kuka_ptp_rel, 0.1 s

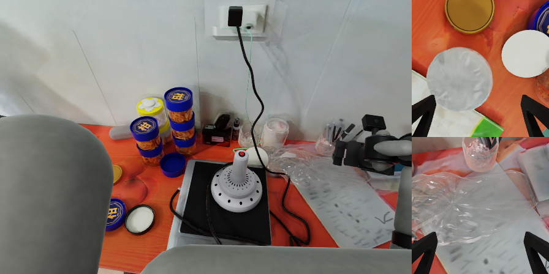R joints 16 16 30 -139 42 89 20, 450 -353 161, 56 -16 -81, -26 -97 1, 89. L joints -26 85 -44 -72 28 -8 -56, 391 539 125, 20 -29 -94, -82 -57 0, 89. Torso joints 649. Base. Camera 67 57 644, 70 3 -72, 3 -100 -2

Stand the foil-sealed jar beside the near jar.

L: PTP_REL {A1 0.49, A2 -1.12, A3 1.28, A4 1.92, A5 -0.69, A6 -0.60, A7 -1.01}
L: GRIP(89.7)
